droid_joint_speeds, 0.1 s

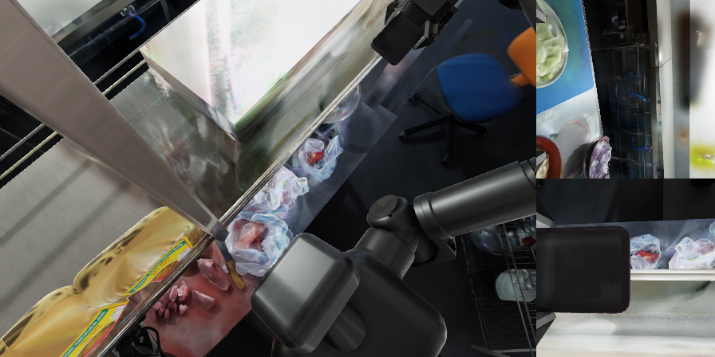R joints 153 -33 -145 -86 -53 -30 89, 249 -557 624, 18 0 -98, 98 -2 18, 75. L joints 18 14 21 -126 11 35 -28, 462 334 217, 93 -25 -28, -26 -97 -1, 107. Camera 149 18 1108, 21 -24 -95, -76 -65 0

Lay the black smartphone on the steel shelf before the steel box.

[0.29, -0.05, -0.16, 0.14, -0.05, 0.07, 0.05, 0.68, 0.00, 0.00, 0.00, 0.00, 0.00, 0.00, 0.00, 0.00]
